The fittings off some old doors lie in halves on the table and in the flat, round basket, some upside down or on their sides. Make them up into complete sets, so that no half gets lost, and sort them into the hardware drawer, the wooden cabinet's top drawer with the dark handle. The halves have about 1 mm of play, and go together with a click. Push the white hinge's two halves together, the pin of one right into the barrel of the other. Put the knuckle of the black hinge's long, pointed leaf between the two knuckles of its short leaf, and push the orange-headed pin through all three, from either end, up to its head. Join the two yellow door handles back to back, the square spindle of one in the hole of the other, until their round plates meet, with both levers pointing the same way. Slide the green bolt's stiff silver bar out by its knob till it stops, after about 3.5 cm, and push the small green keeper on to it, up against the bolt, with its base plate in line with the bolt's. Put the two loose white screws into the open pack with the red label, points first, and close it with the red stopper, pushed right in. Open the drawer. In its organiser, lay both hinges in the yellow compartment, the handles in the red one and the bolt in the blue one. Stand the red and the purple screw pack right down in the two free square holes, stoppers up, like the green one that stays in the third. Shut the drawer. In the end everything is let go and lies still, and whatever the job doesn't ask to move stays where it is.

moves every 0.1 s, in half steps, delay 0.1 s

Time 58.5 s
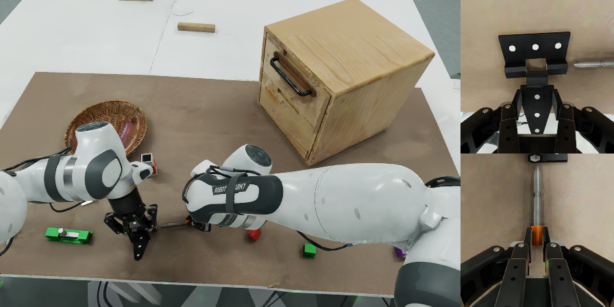C556 R470714337448585491484500599014e569591276 L438711321514591460598493518043e407582252

L492522512498500511490
L494520513499500510490
L492516515501500508490
L492514515501500508490
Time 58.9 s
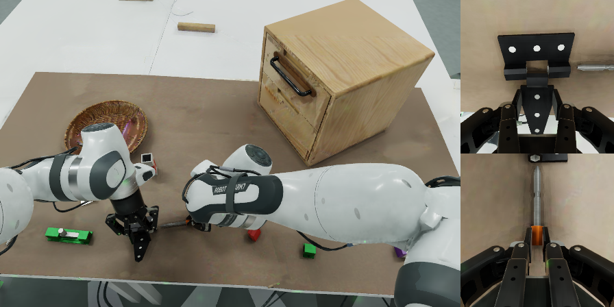C556 R470714337448585491484500599014e569591276 L438713321513590459598495518043e408582254

L492512515501500508490
L492512515501500508490
L497512513500502506490
L499510510
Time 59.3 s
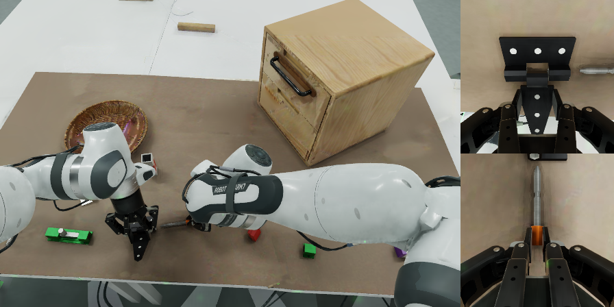C556 R470714337448585491484500599014e569591276 L437713322510590458598497518043e408582255

L502508507
L503504503
hold
hold
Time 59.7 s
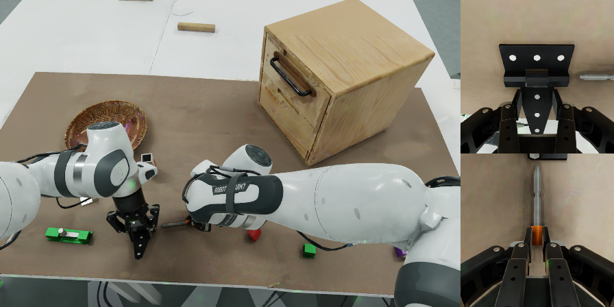C556 R470714337448585491484500599014e569591276 L437714323509590458599498517043e409582257

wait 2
R497500500
R496500499
R493500496
R490500494500502500490
R488500492
R487502491
R487502494500504500490
R490502496
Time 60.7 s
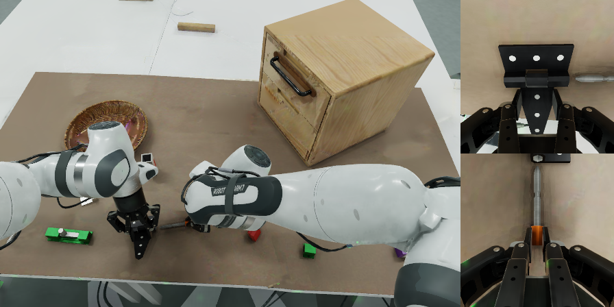C556 R469714335448585491483500599014e569591276 L437714323509591459599498517043e409582257

R491502498
R492502501500506500490
R490502499
R487502499
R483502498
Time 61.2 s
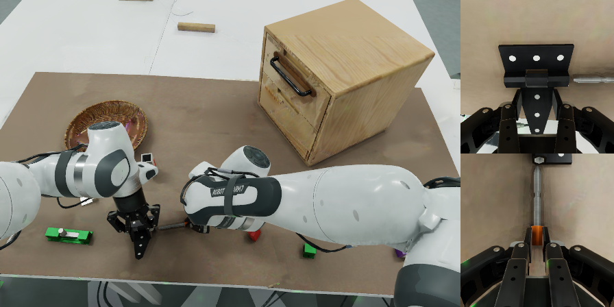C556 R469714335448585491484500599014e569591276 L437714323509591459599498517043e409582257

R480502498
R476502500
R475502502
R478502504
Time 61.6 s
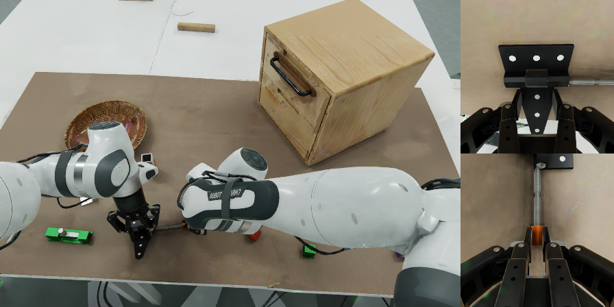C556 R467714334448585492485500599014e568591276 L437714323509591459599498517043e409582257

R473504506
R469504505
R466504505
R462504504
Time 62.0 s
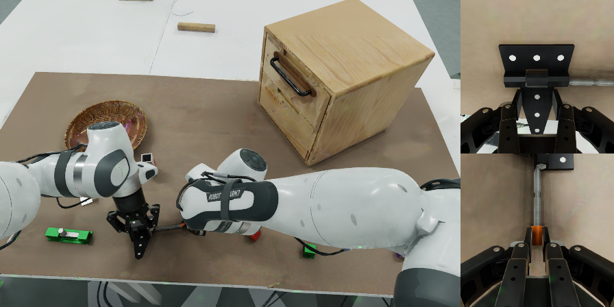C556 R467714334448585492486501599014e568591276 L437714323509591459598498517043e409582257

R459504504
R459504504 L501502496
R459504504 L503502497
R462504504 L503502497
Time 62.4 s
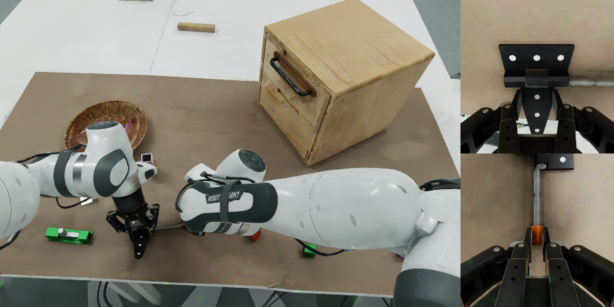C556 R467714334449586492486500599014e568591276 L437714323509591459598498518043e409582257

R462504504 L503502497
R462504504 L503502497
R462504504 L503502497
R463504502 L504502496
R465504501 L505502494
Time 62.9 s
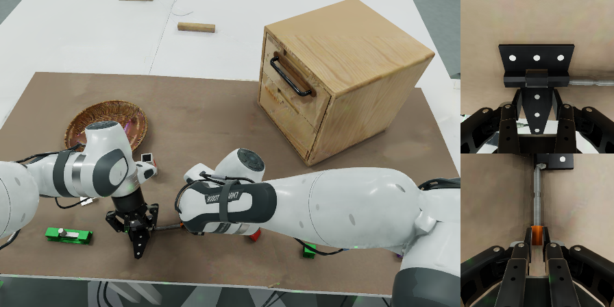C556 R466714334449586493486500599014e567591276 L436714324510591459598498518043e408582257

R465504501 L507502495
R465502501 L507502495
R475504502 L507502495
R492506503 L507502495
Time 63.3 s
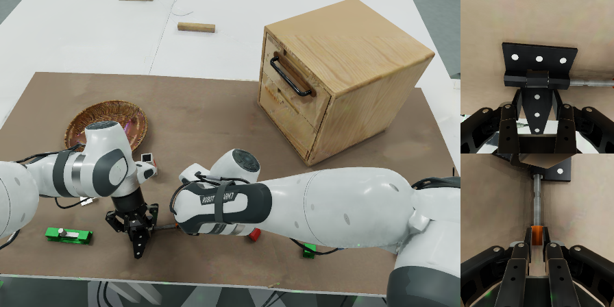C556 R461714334448585492486500599014e566592277 L436714324510591459598498518043e408582257

R504506504 L507502495
R510502504 L507502495
R512500505 L507502495
R513500503 L507502495
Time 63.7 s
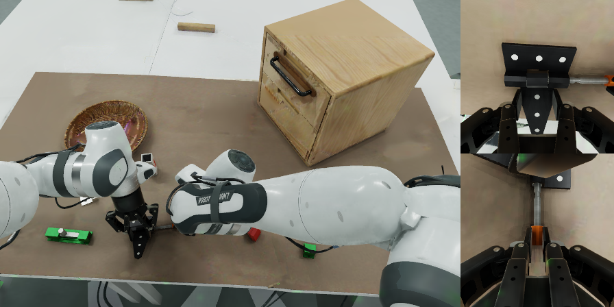C556 R460714334448585492485500599014e565593278 L436714324510591459598498518043e408582257

R513500503 L507502495
R511500502 L507502495
R510500501 L507502495
R510500498 L505502494
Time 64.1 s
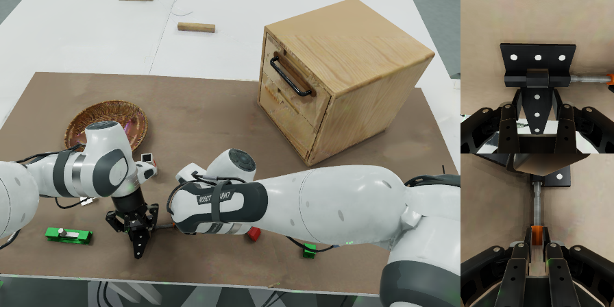C556 R461714335448585492486500599014e565593278 L437714324510591459598498518043e408582257

R507500495 L505502494
R505500494 L505502494
R505500494 L505502494
R505500494 L504502496
R505500494 L504502496
R505500494 L504502496
R504500496 L504502496
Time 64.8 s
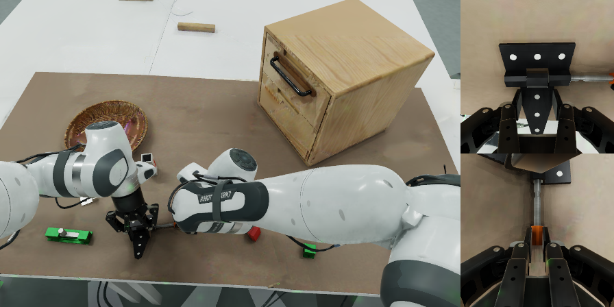C556 R462714335448585493486500599014e566593278 L437714324510591459598498518043e408582257

R501500496 L504502496
L504502496
L504502496
L504502496
L504502496
L504500496
R499500501 L504500496
R497500503 L503500497
R496498504 L501500499
R496498504 L500500500
R496498504
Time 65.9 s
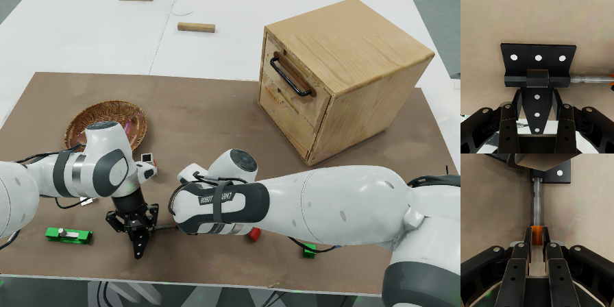C556 R462714334448585493485500599014e566592278 L437714324510591459598498518043e408582257

R493500505
R492498503
R489498504
R485498502
R480498504
R476500503
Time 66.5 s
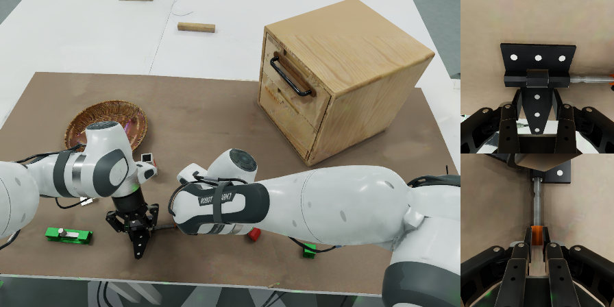C556 R462714334449586493485500599014e566592278 L437714324509591459598498518043e408582257

R472500502
R469500502
R462500501
R456500501
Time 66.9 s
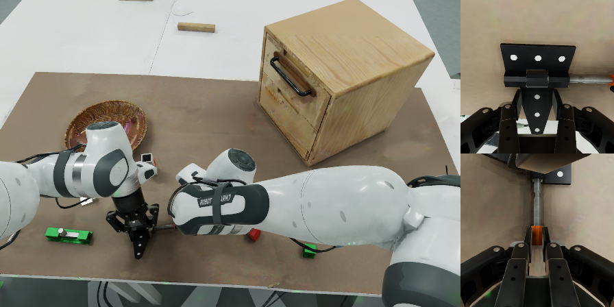C556 R461714334449586492485500599014e566592278 L437714323509591459598498518043e408582257

R451500502
R446502503
R442502502
R438504498
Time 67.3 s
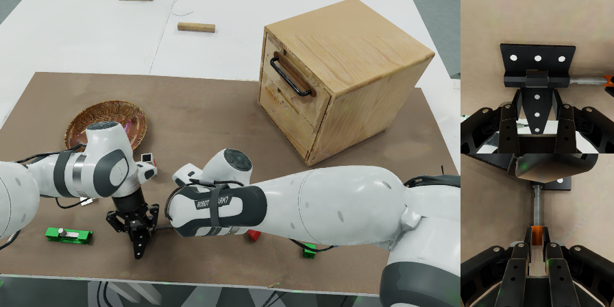C556 R459714334449586492485500599014e565593278 L437714323509591459598498517043e408582257

R436504497
R437506495
R443504498
R446504498
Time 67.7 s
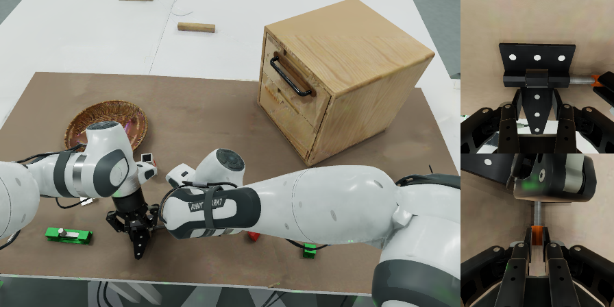C556 R455714333449586492485501599014e563594279 L437714323509591459598498517043e408582257

R449504497
R449504497
R452504497
R453504499
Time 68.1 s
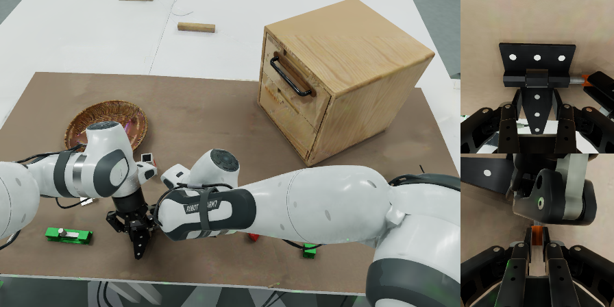C556 R452714333449586492485501599014e562595280 L437714323509591459598498517043e409582257

R457504500
R462504501
R465504501
R467504501
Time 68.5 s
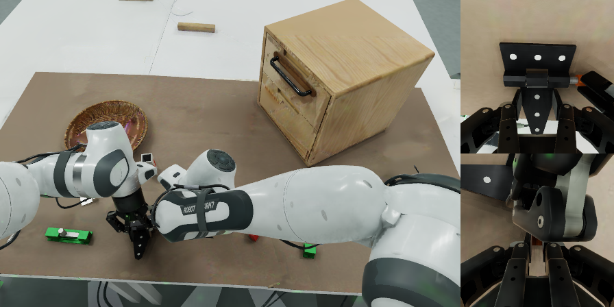C556 R451714333449586492485501599014e561596280 L437714323509591459599498517043e409582257

R469504502
R473504500
R480504501
R490502502
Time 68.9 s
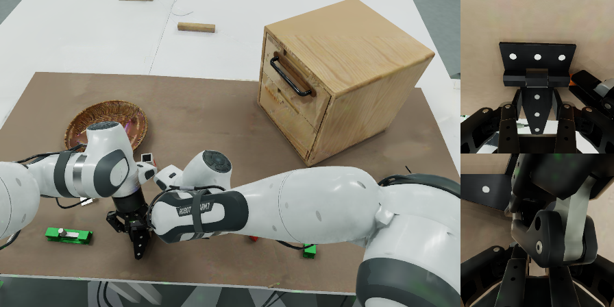C556 R448714332449586492485500599014e559597281 L437714323509591459599498517043e409582257

R490502502
R490502502
R490502502
R490502502
R490502502
R490502502
R490502502
R490502502
R490502502
R490502502499500501514
R490502502499500501513
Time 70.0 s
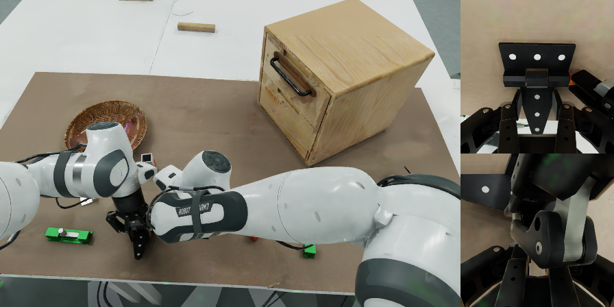C556 R448714332449586492485500599014e559597281 L437714323509591459599498517043e409582257

R492502503499500501513
R496502504
R505498510
R508494509
